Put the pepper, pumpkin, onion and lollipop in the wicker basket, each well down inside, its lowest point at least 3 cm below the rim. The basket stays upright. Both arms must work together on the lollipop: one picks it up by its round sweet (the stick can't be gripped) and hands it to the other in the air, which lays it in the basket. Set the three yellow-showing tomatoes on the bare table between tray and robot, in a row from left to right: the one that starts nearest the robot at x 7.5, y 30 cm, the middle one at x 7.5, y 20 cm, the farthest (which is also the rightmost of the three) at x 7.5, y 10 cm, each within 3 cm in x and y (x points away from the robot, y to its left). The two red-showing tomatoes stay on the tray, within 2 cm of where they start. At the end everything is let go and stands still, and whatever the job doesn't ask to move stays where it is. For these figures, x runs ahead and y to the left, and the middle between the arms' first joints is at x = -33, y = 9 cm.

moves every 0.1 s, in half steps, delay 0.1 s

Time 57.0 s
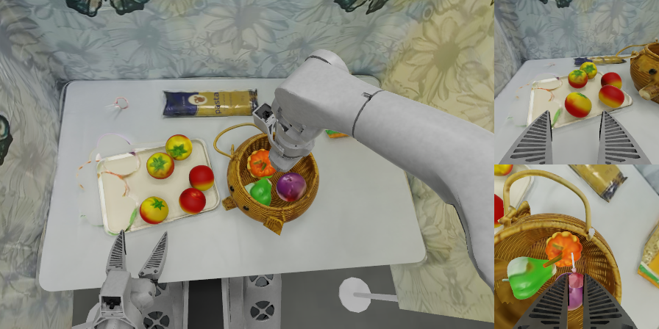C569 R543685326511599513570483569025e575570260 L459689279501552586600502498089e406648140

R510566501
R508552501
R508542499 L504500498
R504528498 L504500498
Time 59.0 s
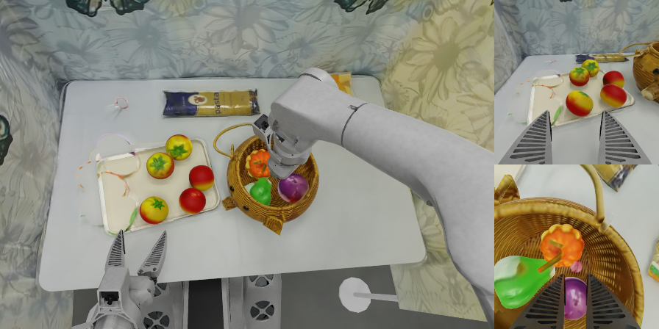C569 R545694324513598511570483570038e574575261 L458690280500554584600500500090e408650141

R462338493504504504500
R436378502505514510509
R414416515509522515509
R408456520511524517512
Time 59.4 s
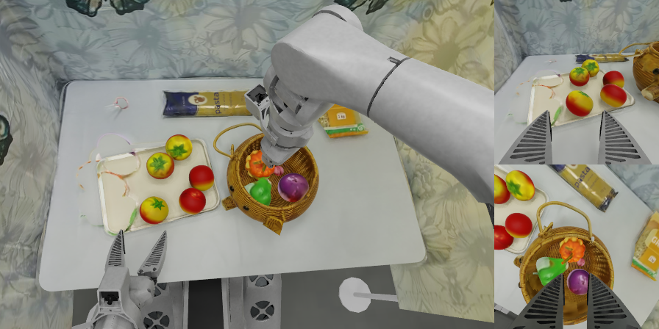C569 R534665322508599512576486564044e572559258 L458690280500554584600500500090e408650141

R407478528510526519509
R397494529510530521513
R389504530512532523510
R387522530514534523515
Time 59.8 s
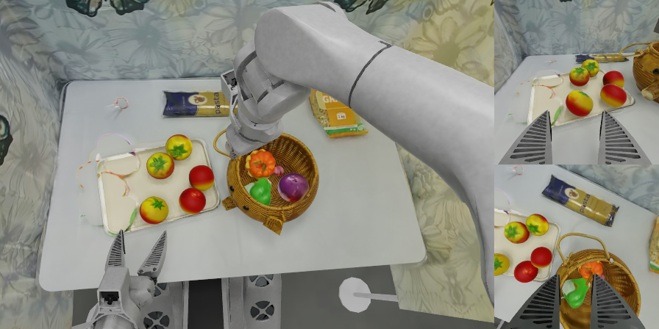C569 R517662325499599516587493549057e567556258 L458690280500554584600500500090e408650141

R389538528512536525512
R398554521510536525514e510570521
R406564516508534523510e516592525
R423576511504534522513
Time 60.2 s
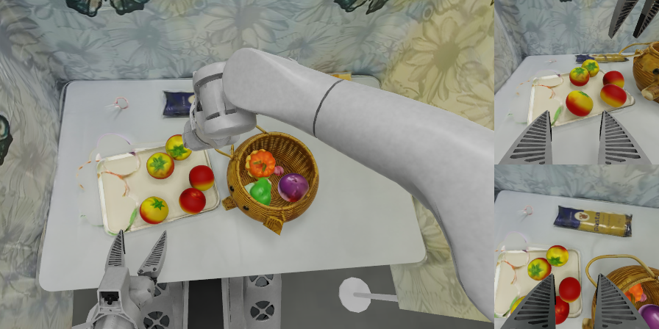C569 R491669332487595529597507523077e565563260 L458690280500554584600500500090e408650141

R425570511506530521509
R437546505505520516507e499576510
R454530498503514512500e505576508
R490526499499510506500
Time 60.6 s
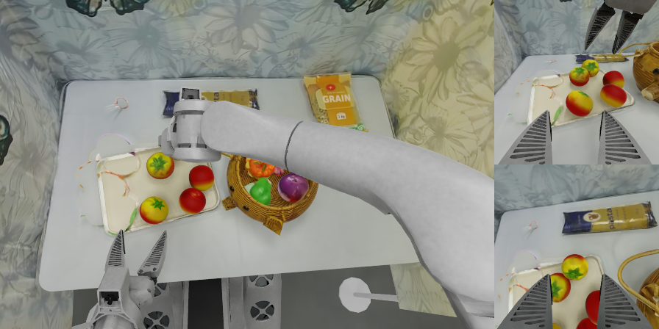C569 R478680334481591536598518506088e565576263 L458690280500554584600500500090e408650141

R496510498
R496496502
R496494504
R494494503
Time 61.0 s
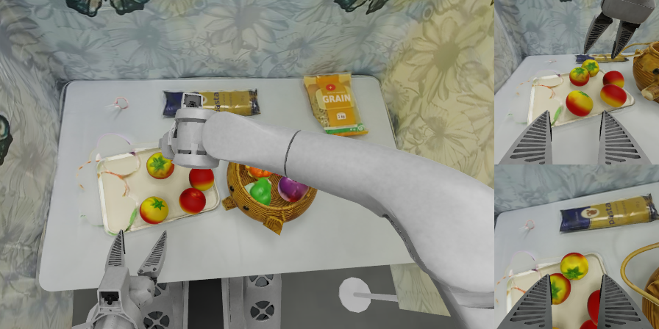C569 R478683334481591536598519503089e566581264 L458690280500554584600500500090e408650141

R496496502
hold
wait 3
R495518508 L506510519
R493536515 L513520535
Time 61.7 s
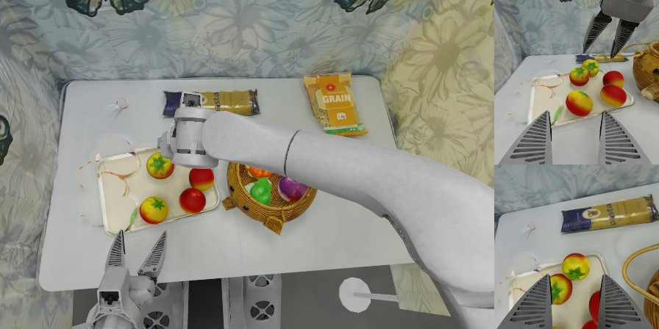C569 R477682334480591536598520503089e565581264 L458690280500554584600500500090e408650141

R484562519 L511534559
R484582521e464588499 L505542577
R487578515e466590495 L498536574
R494578501494500499500 L494524564
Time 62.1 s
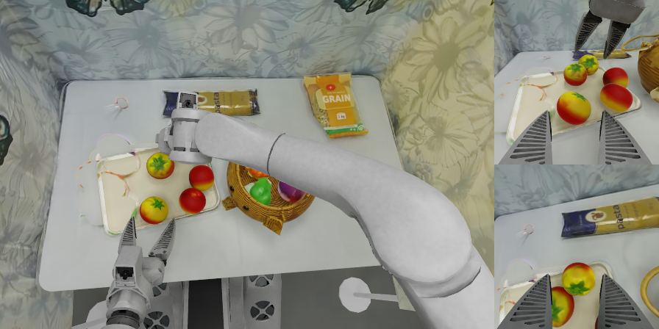C569 R474692341480590538598520503089e559592264 L461699291501555583600500499090e412656151

R492550499 L496514542
R490528499 L498508528
R496514498498498500491 L497502516502498500490
R499508494498498500491 L497498508502498500490
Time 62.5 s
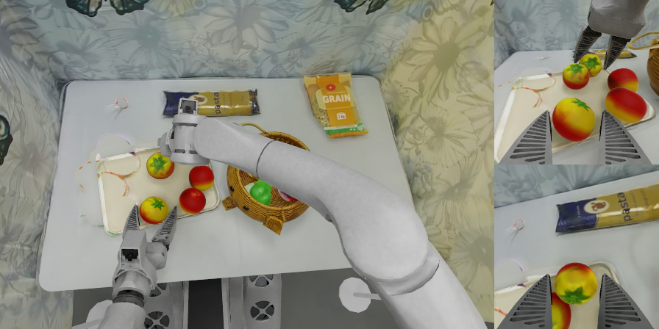C569 R473700342480591537598520503087e555600263 L461702298501555583600500499088e413658157

R499506494498498500467e498514498 L498496504502498500467
R499504494498498500472e500516498 L496498504502498500473
R505508494498500498484 L496498504500498500485
R504506496498498498484 L496500502500498500485
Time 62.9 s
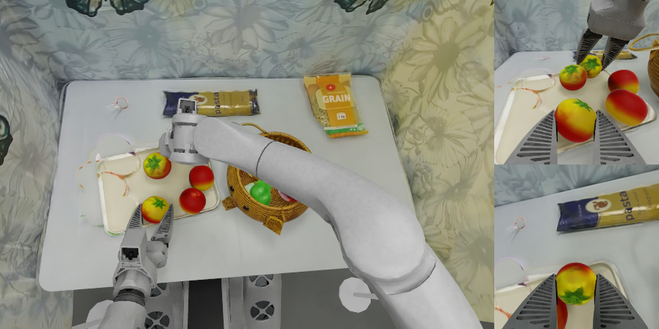C569 R472701342480591536598521503068e555601263 L461702298500555584600500500068e413658158

R502504496500498500484 L498500502500500500485
R502502496
R502502496
R502504498
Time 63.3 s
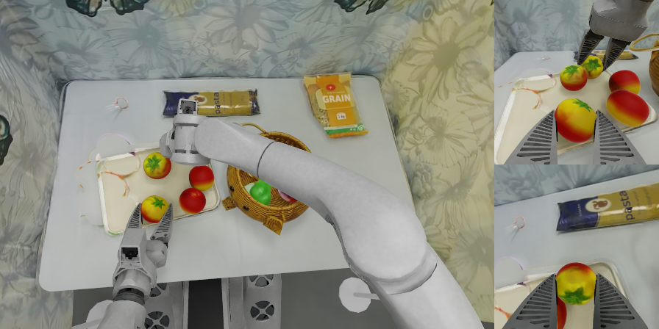C569 R472701342479591536598521504068e556601263 L461702298500555584600500500068e413658158

R502504498
hold
R502480496 L498482498
R503458494 L496466496
R501408486498494498490 L471458463
R500368480498488496490 L447456435
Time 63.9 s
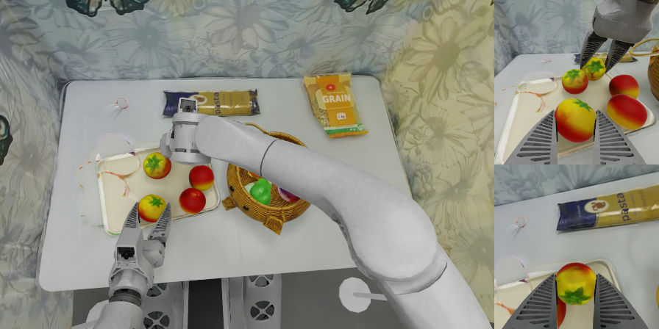C569 R473696340480592535598519504068e557598263 L458697298500554584600500501068e412657156

R503388468499466490490 L441486413
R506426454497450486490e500458502 L442508409
R511460449496442482490e484474501 L451522417
R511480447496442482490 L460528426
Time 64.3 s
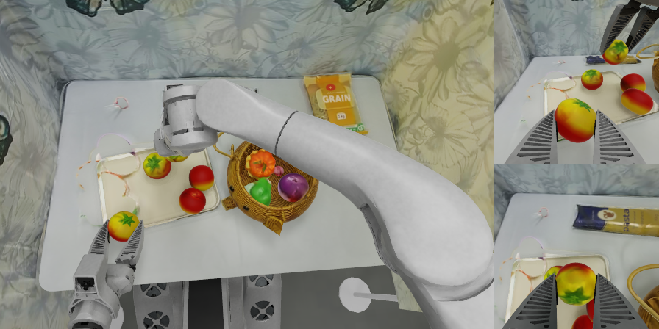C569 R475679331480594527595512529068e558587264 L445693284499554584600500501068e405646139

R509490443496440480490 L470534449
R513494441494438479490 L483542466
R511494445494444481490 L489534483
R506492450495452484490 L495522492
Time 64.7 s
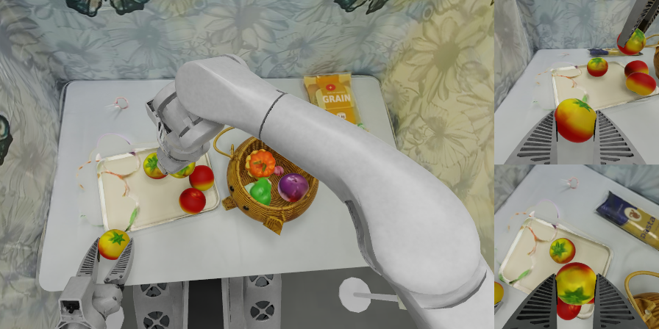C569 R477678320484598515575502566068e552583264 L440699275500554584600499500068e401637129

R506494454495456486490 L500514496
R504496456495460486490 L500514498
R502496456495460486490e478466494 L500512498
R502494456495458488490e484454495 L498508500
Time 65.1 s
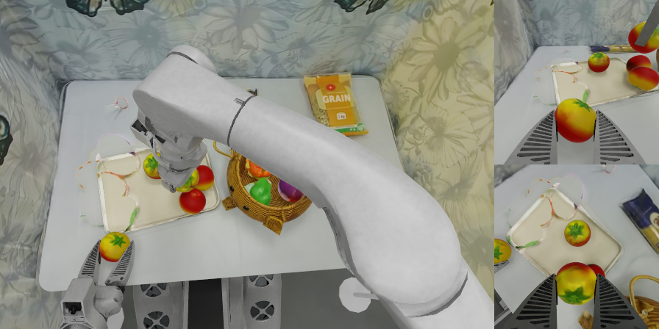C569 R479678312491599509554498584068e546582263 L440702275500555584600499500068e401636129

R499486464499454488490 L500504500502500502514
R500490460499452488490
R503492448495444484490 L498502498500500500517
R505492442496434480490e474438482 L496500500500500500508
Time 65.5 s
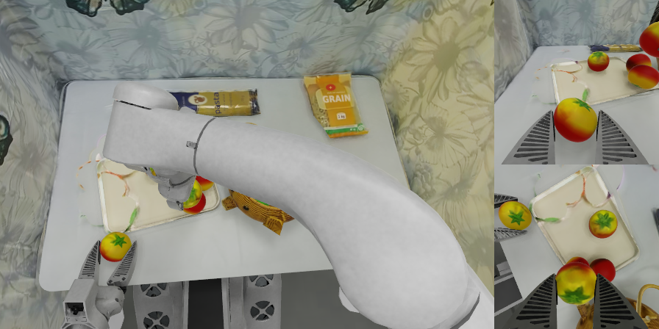C569 R482679301501600502520498598068e542572262 L440703275500554584600500500080e401637129

R502492432496424478490e470436477
R502494428494418477490
R504518426492420477490
R504538430494424477490
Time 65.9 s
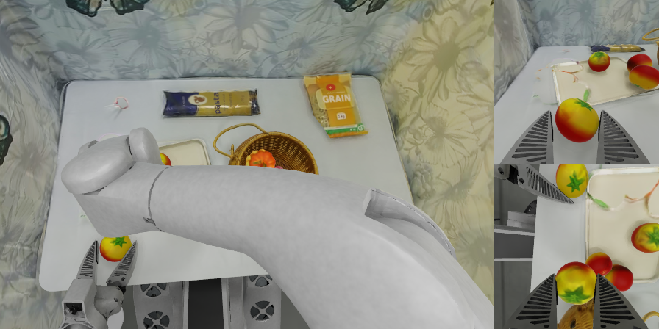C569 R486679287518598501468505594068e537562258 L439703275500554584600500500084e401636129

R498566450497450486490
R495586469498474496490e487568515
R491582485498488500490e500580520
R490570481
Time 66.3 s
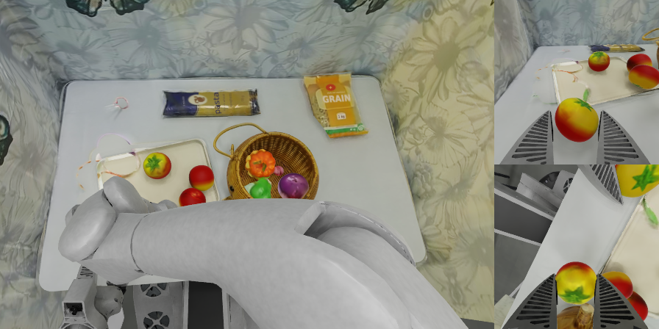C569 R488692279527596506441511580068e532566258 L439703275500554584600500500084e401636129

R487546493
R488530499
R488518503
R490514505e505532507
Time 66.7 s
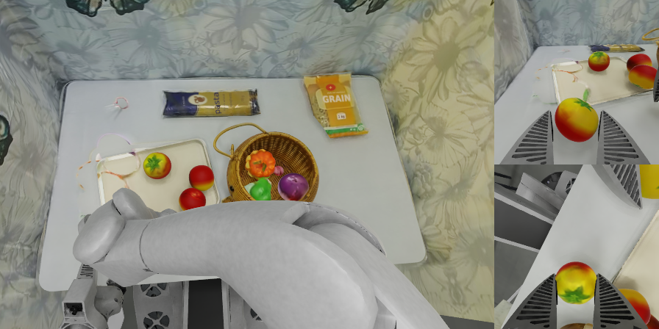C569 R488701276527596504441513580068e532575259 L439703275500554584600500500084e401636129

R489512507e507532507
R488512495
R486504497500500504514
R484500499
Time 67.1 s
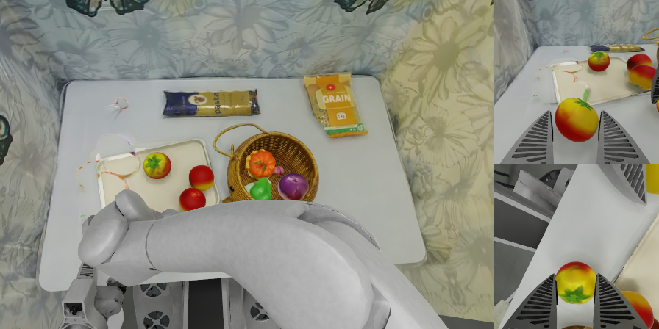C569 R489703277527596505441512580069e533578260 L439703275500554584600500500084e401636129

R484500499502500502515
R484500499502500502506e504520502
R484500499e506518503
R496504498
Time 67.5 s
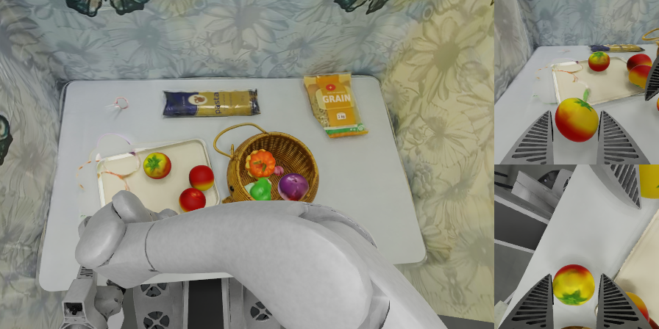C569 R487703277526596505441512580084e533580260 L439703275500554584600500500084e401636129

R494500499
R496500502
hold
R498498504
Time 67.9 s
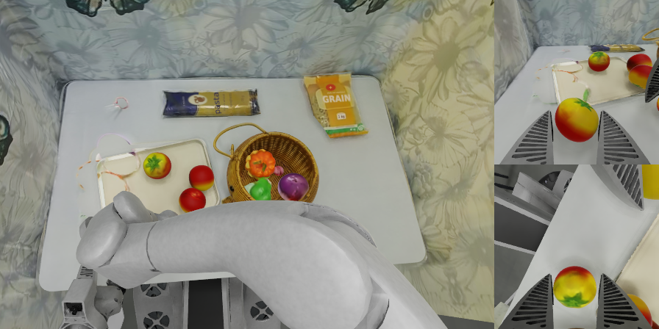C569 R487703277526596505441512580084e533580260 L439703275500554584600500500084e401636129

hold
hold
hold
hold
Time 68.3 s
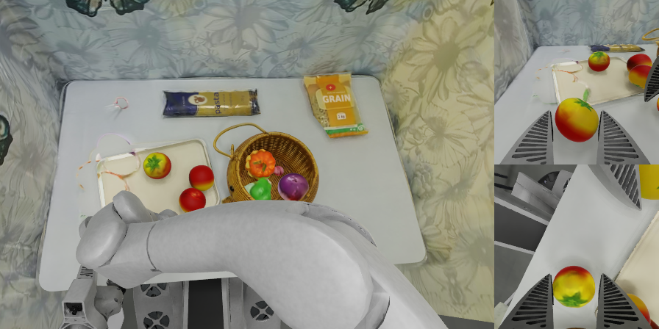C569 R487703277526596505441511580084e533580260 L439703275500554584600500500084e401636128

R494480499 L501490486
R490460501 L503480470
R474418520501508508500 L503460440
R459388533503516512500 L499448418
R452412586508540527500 L504450410
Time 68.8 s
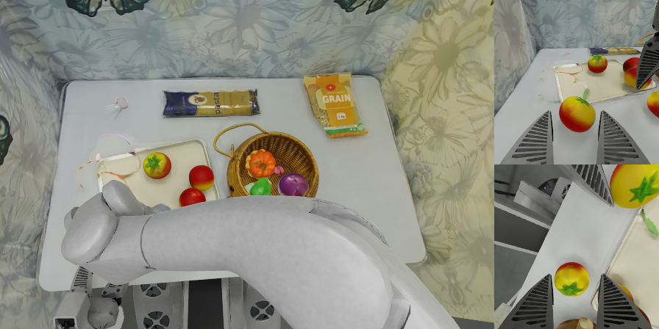C569 R483692279523597504444510582084e535576260 L439697267500554584600500500084e401628122

R448450630513562539500 L506456414
R459482647512572545505 L506470436
R462500639510572545505 L504484458
R474510618507562537500 L500490482
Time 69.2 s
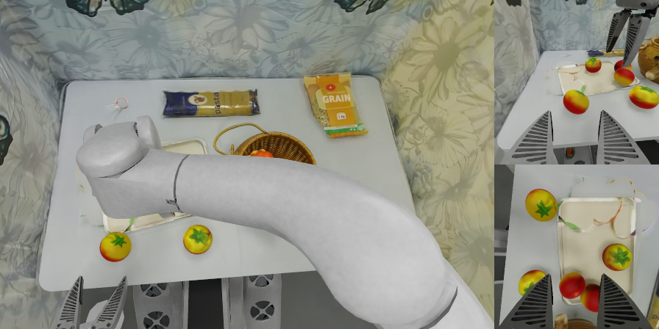C569 R471681301500600508475492597086e541577262 L440689254500554584600500500084e401612111

R479514597503550530500 L499496494
R485512561502534522500 L498496500
R495512536501522512500 L498496502
R497508514499510506500 L498496502
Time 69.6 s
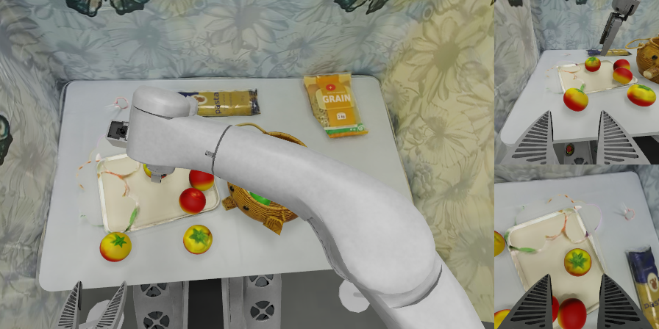C569 R466681323480597517516486598087e544589263 L440688251500555584600499500084e401609110

R498504502 L498496502
R498502496
R496500496
R496500496
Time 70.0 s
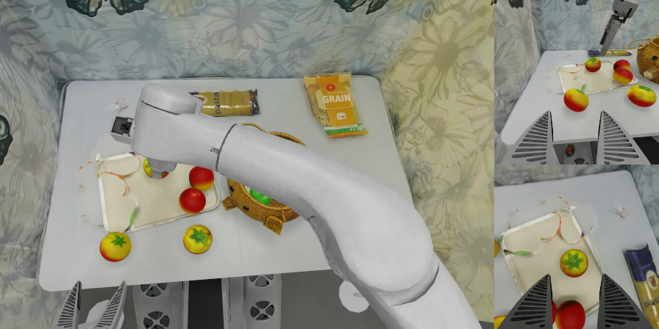C569 R466682324480596518519486597087e544591263 L440688251500554584600500500084e401609110

R496500496
R496500498
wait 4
R490518503
R480536504
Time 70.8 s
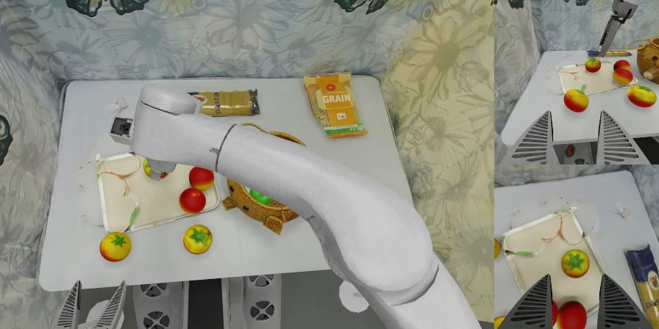C569 R465682324479596517519487597087e543592263 L440688252500554584600500500084e401609110

R475566510
R475584512
R479578506
R486566505
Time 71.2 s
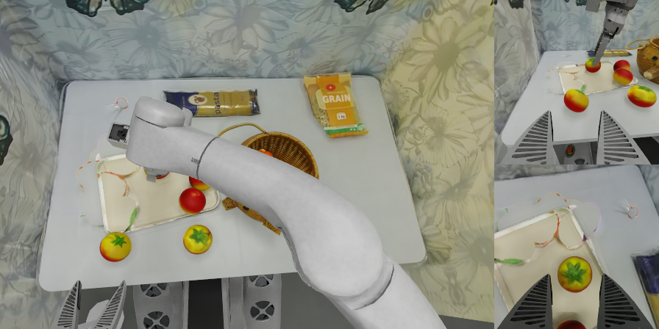C569 R460694326479596518519486597087e536598260 L440688252500554584600500500084e401609110

R492544505
R496530502e473520484
R500516502500498498492
R498508498498500498492e487504493
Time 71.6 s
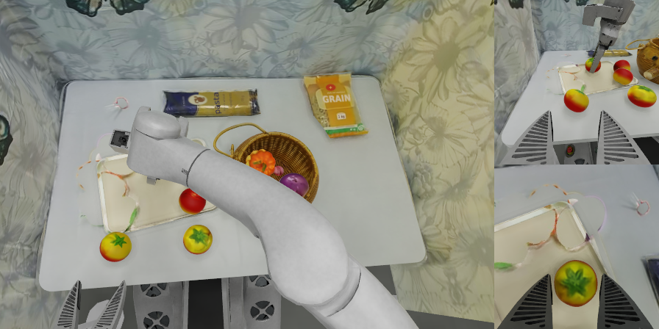C569 R458702327479596517519486597086e531604257 L440688252500554584600500500084e401609110

R500502502500500498467
R498496502500498500472
R502496504500498500481
R504498504500500500481
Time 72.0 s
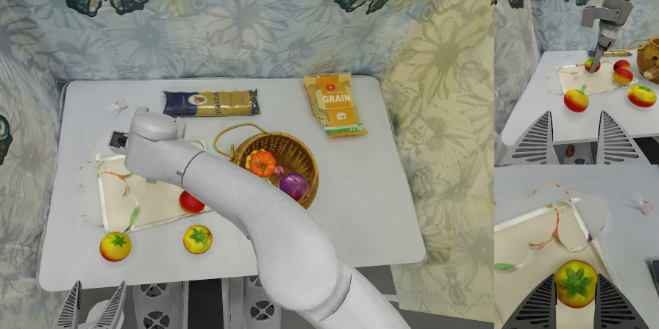C569 R458703326480597516519487597071e530604256 L440688252500554584600500500084e401609110

R505498507502500500481
R502498504
hold
hold
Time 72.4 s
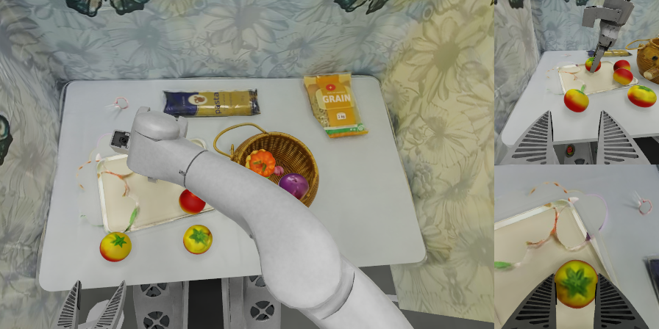C569 R459703327480596517518486597071e531604257 L440688252500554584600500500084e401609110

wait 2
R499480494
R501462488
R509456469
R511460449
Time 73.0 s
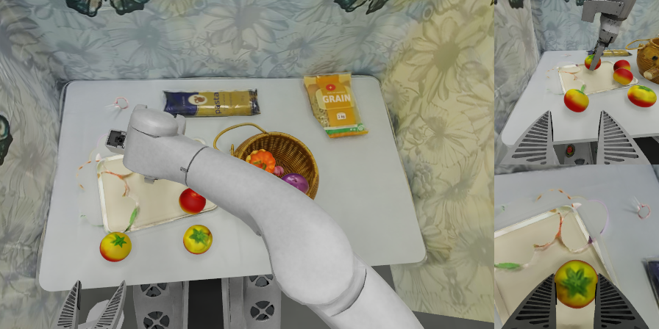C569 R457698324479596517518487597071e534601259 L440688251500554584600500500084e401609110

R518480429
R519494419
R522510412
R522514414
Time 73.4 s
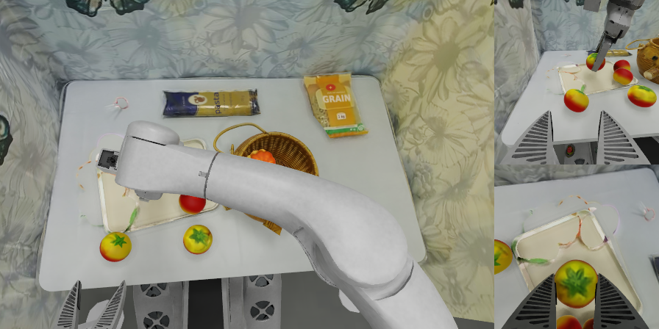C569 R458692310478596518519486597071e543600261 L440688251500554584600500500084e401609110

R519516419e528518500
R517516425e524508502
R511504445
R507502442
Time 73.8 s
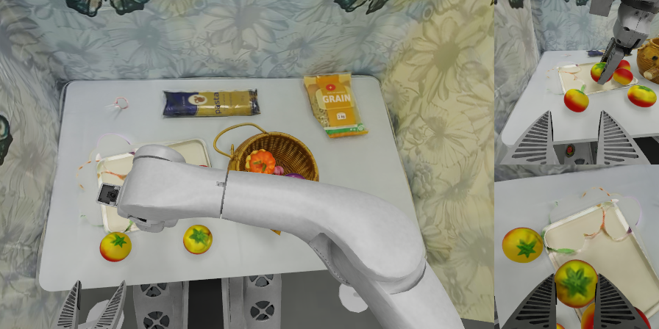C569 R460694294479596517519487597071e549605261 L440688251500554584600500500084e401609110

R512516431
R512520429e522498502
R507530444e522488504
R502530474
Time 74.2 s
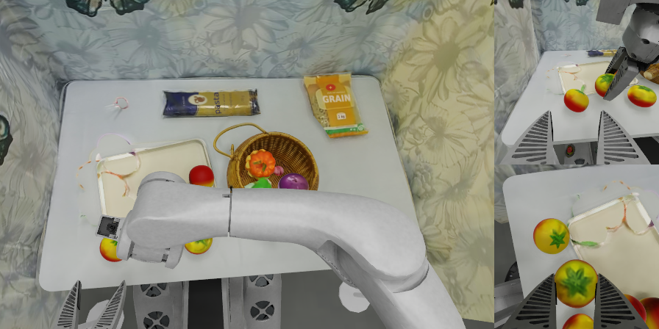C569 R462697280480597516518488598071e552608261 L440688251500554584600500500084e401609110

R501528486
R503526488e504488504
R502522496e503474506
R495506508
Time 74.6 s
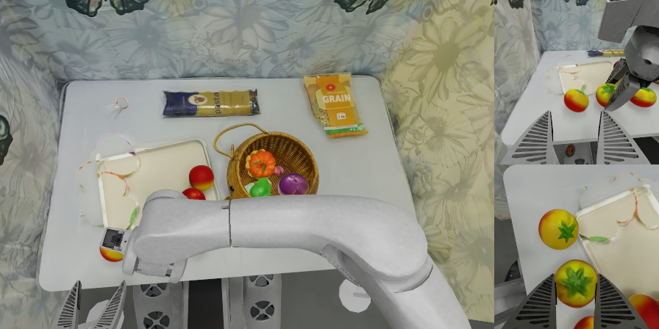C569 R463702276480597516519488597071e554607261 L440688251500554584600500500084e401609110

R497506506
R502512502
R502510500500500500514e499476506
R500508498e497470506
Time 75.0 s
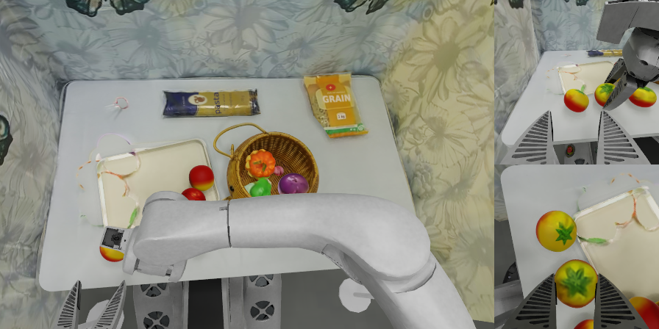C569 R463703277479596517519487597072e554605262 L440688251500554584600500500084e401609110

R498496504502500500513
hold
R502504498
R502504498
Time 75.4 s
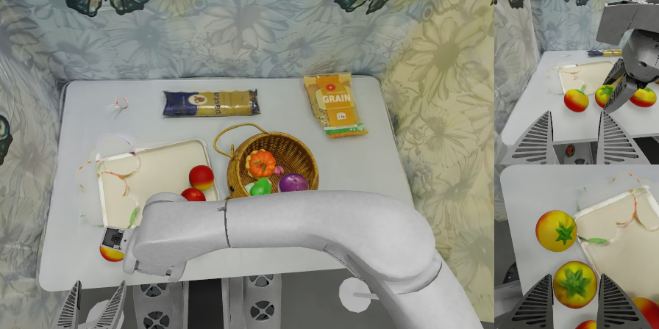C569 R462703277479596517519487597084e554601263 L440688251500554584600500500084e401609110

hold
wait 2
R504488496
R508474495
R514438495
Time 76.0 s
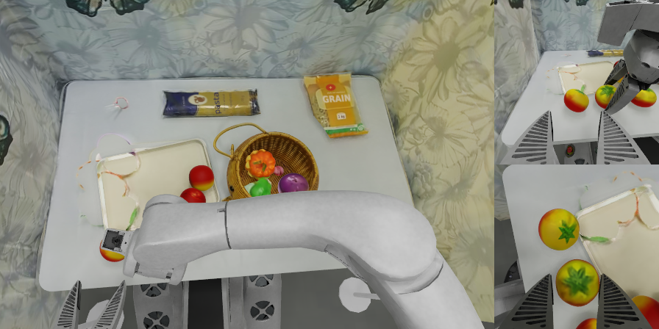C569 R463702276480596517519487597084e554600263 L440688251500554584600500500084e401609110

R517408491
R518404496
R518412500
R514436501e512438501
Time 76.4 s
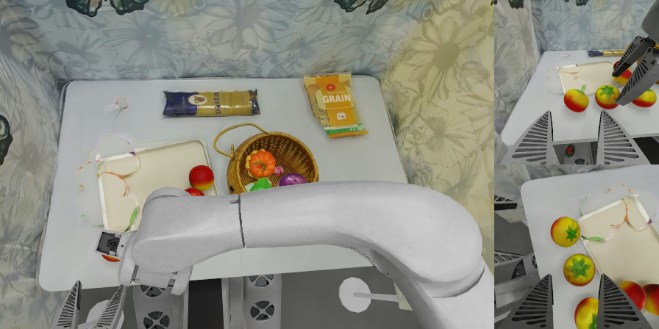C569 R466689273479597516519488597084e557592264 L440688251500554584600500500084e401609110

R510458505e506450501
R504478504
R500492504
hold
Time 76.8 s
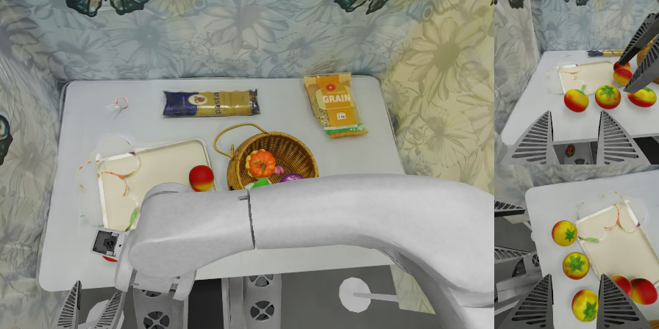C569 R468680273480596517519486597084e559583264 L440688251500554584600500500084e401609110

hold
hold
hold
hold
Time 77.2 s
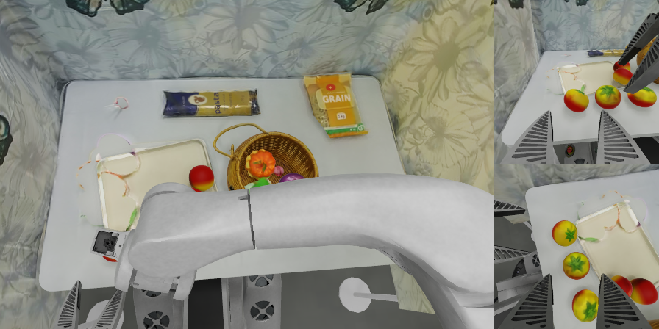C569 R468680273480596517519487597084e559583264 L440688251500554584600500500084e401609110

hold
hold
hold
hold
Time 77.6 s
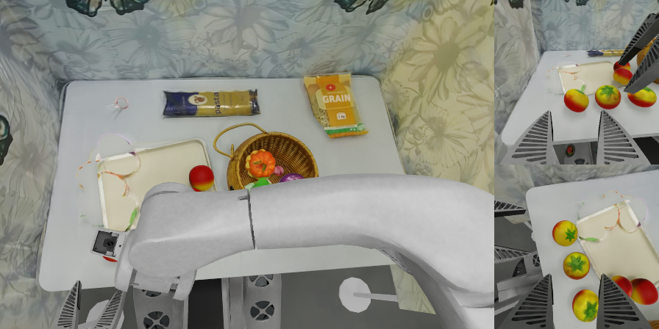C569 R468680273479596517519487597084e559583264 L440688251500554584600500500085e401609110

hold
hold
hold
